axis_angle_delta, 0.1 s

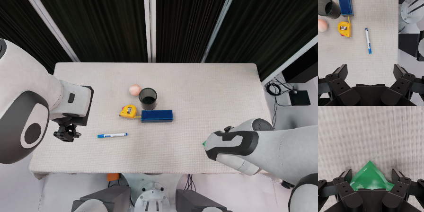R 337 -320 10, -1 0 -100, -99 10 1, 75. L 332 242 323, 1 -1 -100, -100 1 -1, 85. Camera 198 1 840, 36 0 -93, 6 -100 2

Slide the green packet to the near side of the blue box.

right position: -2.0 3.8 1.0; rotation: 0.00 -0.09 -1.00 4.6; gripper: 7.5
